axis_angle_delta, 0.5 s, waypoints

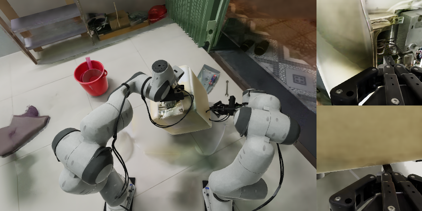R 523 -277 143, 28 88 -38, 96 -26 9, 0. L 491 -25 369, 26 -26 -93, 1 96 -27, 0. Camera -111 41 1218, 52 4 -86, 4 -100 -2

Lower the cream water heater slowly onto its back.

right position: 0.1 -1.6 -2.2; rotation: 0.92 -0.17 0.35 1.3
left position: 0.1 -6.0 0.3; rotation: 1.00 -0.03 0.03 9.8
